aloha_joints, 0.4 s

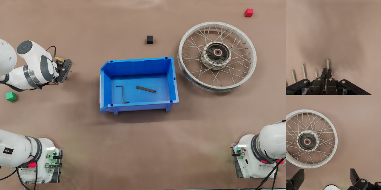R joints -3 -1 -2 -86 -1 80 0, 520 -564 484, -11 -3 -99, -5 -100 3, 86. L joints -17 11 1 -155 -32 172 127, 405 454 14, 6 -4 -100, -93 36 -7, 2. Camera -81 4 1065, 33 1 -94, -1 -100 -1
[-0.297, 0.189, 0.017, -2.704, -0.556, 3.007, 2.220, 0.02, -0.044, -0.014, -0.031, -1.509, -0.021, 1.400, 0.002, 1.00]

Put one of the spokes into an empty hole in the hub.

[-0.288, 0.175, 0.011, -2.709, -0.564, 2.992, 2.231, 0.00, -0.044, -0.014, -0.031, -1.509, -0.021, 1.400, 0.002, 1.00]
